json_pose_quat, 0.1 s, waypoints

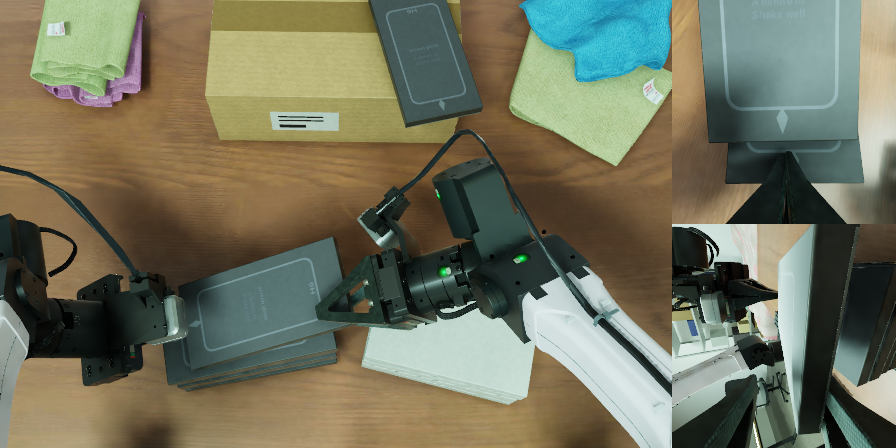R 203 12 184, -17 90 -41, 11 -40 -91, 40. L 191 201 123, 13 -61 -78, -98 -19 -1, 0. Camera 32 11 904, 35 0 -94, 0 -100 0
{"right": {"position": [0.203, 0.012, 0.184], "rotation": [0.540, -0.835, -0.094, 0.040], "gripper": 0.040}, "left": {"position": [0.191, 0.201, 0.123], "rotation": [0.207, 0.725, -0.603, 0.261], "gripper": 0.000}}

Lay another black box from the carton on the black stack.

{"right": {"position": [0.200, 0.000, 0.140], "rotation": [0.533, -0.840, -0.088, 0.057], "gripper": 0.041}, "left": {"position": [0.187, 0.202, 0.120], "rotation": [0.211, 0.727, -0.604, 0.249]}}
